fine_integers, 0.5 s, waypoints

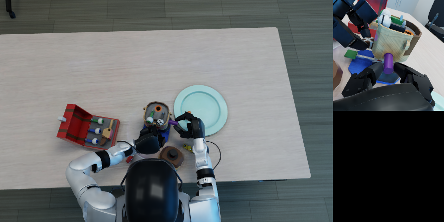R 328 -82 85, 29 90 -32, 93 -20 29, 17, tips -9 71 128, -9 93 127, -47 40 57. L 292 10 77, 77 -16 -62, -21 -98 0, 23, tips 3 68 122, 2 99 128, 45 46 56. Camera 28 -32 1064, 34 -1 -94, -1 -100 1
32810,-8209,8503,-15504,-15517,-14076,1660,-850,7093,12848,-872,9342,12742,-4716,4043,5710,29232,1012,7721,27329,-2914,13315,2292,268,6795,12245,221,9887,12805,4496,4626,5636

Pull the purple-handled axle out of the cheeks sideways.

32562,-9047,8497,-15561,-15478,-14016,0,-850,7093,12848,-873,9342,12742,-4716,4043,5709,29227,1003,7723,27318,-2926,13305,0,278,6756,12251,237,9952,12824,4496,4626,5635
